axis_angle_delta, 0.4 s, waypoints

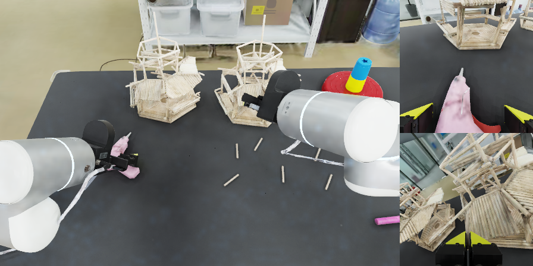R 701 -65 123, 75 40 -53, 8 -84 -53, 3. L 627 265 16, 66 -25 -71, -35 -94 0, 84. Camera 94 41 690, 67 2 -74, 0 -100 -2

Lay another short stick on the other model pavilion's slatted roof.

right position: 0.9 0.2 0.0; rotation: 0.58 -0.58 -0.57 0.8; gripper: 0.0
left position: 0.0 0.0 0.0; gripper: 8.5
